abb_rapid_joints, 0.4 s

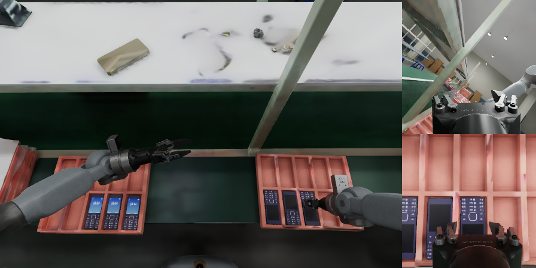R joints -116 -44 18 109 134 -7 6, 351 -441 51, 20 -1 -98, -4 -100 0, 65. L joints -3 -30 75 -90 -114 -4 59, 472 35 343, 16 -97 20, -77 0 64, 75. Camera 155 3 1024, 47 -1 -88, -1 -100 1
T_ROB_R: MoveAbsJ [-116.4,-43.7,17.9,108.8,133.6,-7.4,6.3], vmax, fine, tool0;
T_ROB_R: g_MoveTo 64.9;
T_ROB_L: MoveAbsJ [-3.3,-30.4,74.9,-89.6,-113.7,-4.2,59.4], vmax, fine, tool0;
T_ROB_L: g_MoveTo 75.2;

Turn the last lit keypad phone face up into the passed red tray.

T_ROB_R: MoveAbsJ [-104.9,-46.5,11.6,118.0,135.1,-8.6,7.7], vmax, fine, tool0;
T_ROB_R: g_MoveTo 70.6;
T_ROB_L: g_MoveTo 76.2;
